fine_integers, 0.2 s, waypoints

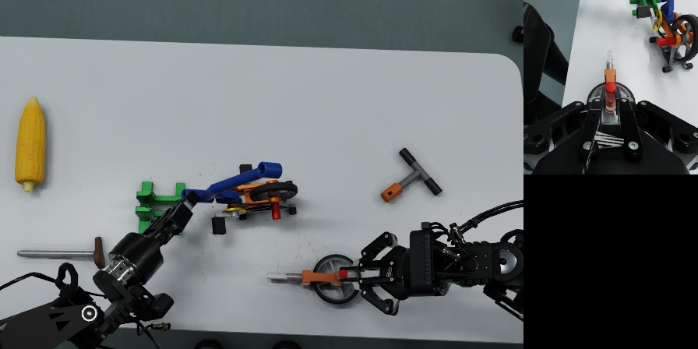R 283 -171 82, 4 77 -64, 100 -5 -1, 15. L 406 101 97, 78 -51 -36, -3 54 -84, 23. Camera 158 -27 1044, 30 0 -95, 1 -100 0
28345,-17131,8206,-17504,-16571,-8145,1454,40568,10121,9748,-5562,20383,-10896,2289

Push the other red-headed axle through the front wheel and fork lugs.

28242,-17069,7513,-17478,-16575,-8153,0,40570,10129,9745,-5564,20383,-10895,765
